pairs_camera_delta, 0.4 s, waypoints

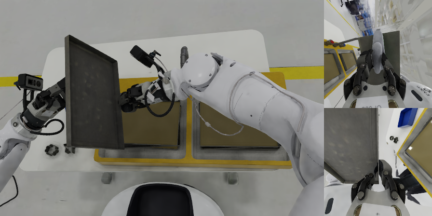R -113 -16 672, -88 23 42, 47 19 86, 2. L -243 -62 639, 73 -67 -12, -27 -12 -95, 22. Camera 867, -17 -42 -89

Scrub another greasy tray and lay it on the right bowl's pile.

R: position x=-3 y=-4 z=-1 rotation rx=+0.6 ry=-0.9 rz=-0.5 grip=-2 | L: position x=+12 y=-5 z=-2 rotation rx=-1.8 ry=+0.7 rz=+0.0 grip=-22
